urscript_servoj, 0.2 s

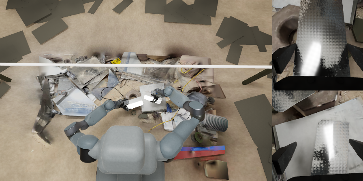R joints 2 47 -81 65 42 -3 -37, 478 -192 112, 6 48 -88, 99 -17 -2, 101. L joints 44 -51 26 -86 -15 22 29, 398 26 110, 21 -60 -77, -94 -34 0, 97. Camera 62 -46 1572, 32 1 -95, 1 -100 -1
servoj([0.0310, 0.8152, -1.4141, 1.1333, 0.7321, -0.0492, -0.6479]) # right
rq_move(1) # right
servoj([0.7735, -0.8947, 0.4588, -1.4927, -0.2669, 0.3881, 0.5071]) # left
rq_move(11) # left

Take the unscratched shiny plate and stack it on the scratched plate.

servoj([0.0138, 0.8488, -1.3675, 1.0843, 0.6693, 0.0778, -0.7645]) # right
rq_move(0) # right
rq_move(115) # left
